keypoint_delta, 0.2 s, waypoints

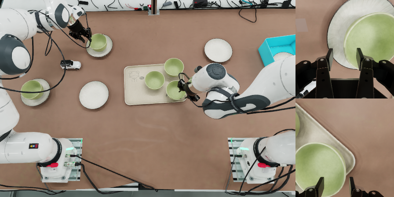R 178 935 343, -16 98 12, 67 20 -72, 46. L -414 948 719, 19 98 -3, 98 -19 -1, 45. Camera 1038, -2 95 32, 100 2 0

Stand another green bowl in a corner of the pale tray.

R520433485510501500507498509 L505524504505500507496502506
